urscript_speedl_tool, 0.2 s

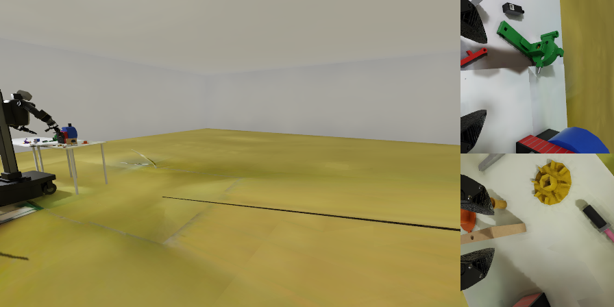R -2475 452 3207, 31 88 35, -58 -11 80, 48. L -3015 415 3352, 40 56 72, 87 1 -49, 92. Camera 562, 0 21 98, 100 0 0

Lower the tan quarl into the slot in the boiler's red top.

speedl(in_tool([0.015, 0.000, 0.023, 0.09, -0.16, -0.56]), a=5) # right
rq_move(123) # right
speedl(in_tool([0.000, 0.000, 0.000, 0.00, 0.00, 0.00]), a=5) # left
rq_move(0) # left
